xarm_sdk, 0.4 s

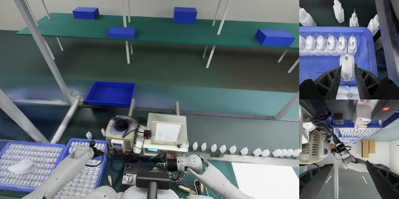R 241 19 267, 0 96 -26, -100 0 0, 70. L 373 412 102, 50 0 -87, 1 -100 1, 24. Camera -110 6 1178, 70 4 -71, 8 -100 2
right.set_servo_cartesian([241.3, 19.4, 267.3, -179.9, 74.8, -90.0])
right.set_gripper_position(723)
left.set_servo_cartesian([372.6, 411.9, 102.0, 179.4, -29.9, 0.7])
left.set_gripper_position(245)

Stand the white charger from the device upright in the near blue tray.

right.set_servo_cartesian([241.5, 19.4, 267.3, -179.9, 74.8, -90.1])
right.set_gripper_position(726)
left.set_servo_cartesian([368.4, 410.5, 46.6, 179.7, -28.7, -0.2])
left.set_gripper_position(174)
